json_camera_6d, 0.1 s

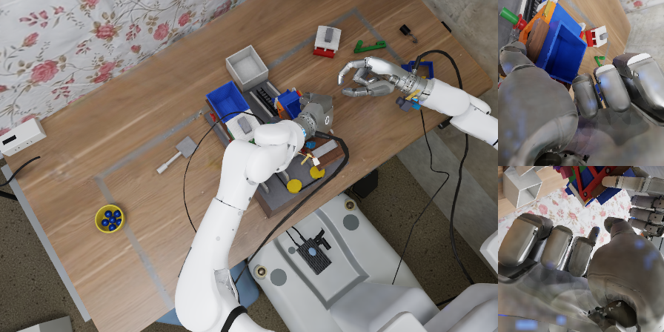R 235 -201 1022, -88 46 15, 42 88 -22, 12, tips -57 -150 233, -54 -168 233, -29 -143 139, -8 -143 134, 11 -149 126. L 129 -132 1042, -37 -40 84, 85 -51 13, 80, tips -76 123 221, -78 221 221, -33 153 124, -12 156 120, 8 161 112. Camera 1205, 0 -24 -97
{"right": {"position": [0.235, -0.201, 1.022], "rotation": [0.235, 0.126, 0.964, 0.422, 0.880, -0.218], "gripper": 0.012, "thumb": [-0.057, -0.150, 0.233], "index": [-0.054, -0.168, 0.233], "middle": [-0.029, -0.143, 0.139], "ring": [-0.008, -0.143, 0.134], "little": [0.011, -0.149, 0.126]}, "left": {"position": [0.129, -0.132, 1.042], "rotation": [-0.379, -0.759, -0.529, 0.849, -0.513, 0.128], "gripper": 0.080, "thumb": [-0.076, 0.123, 0.221], "index": [-0.078, 0.221, 0.221], "middle": [-0.033, 0.153, 0.124], "ring": [-0.012, 0.156, 0.120], "little": [0.008, 0.161, 0.112]}}

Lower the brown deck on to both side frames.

{"right": {"position": [0.235, -0.201, 1.022], "rotation": [0.235, 0.125, 0.964, 0.422, 0.880, -0.217], "gripper": 0.014, "thumb": [-0.057, -0.150, 0.233], "index": [-0.054, -0.168, 0.233], "middle": [-0.029, -0.143, 0.139], "ring": [-0.008, -0.143, 0.134], "little": [0.011, -0.149, 0.126]}, "left": {"position": [0.128, -0.135, 1.044], "rotation": [-0.374, -0.765, -0.525, 0.849, -0.510, 0.138], "gripper": 0.037, "thumb": [-0.076, 0.123, 0.221], "index": [-0.078, 0.222, 0.221], "middle": [-0.033, 0.153, 0.124], "ring": [-0.012, 0.156, 0.120], "little": [0.008, 0.161, 0.112]}}
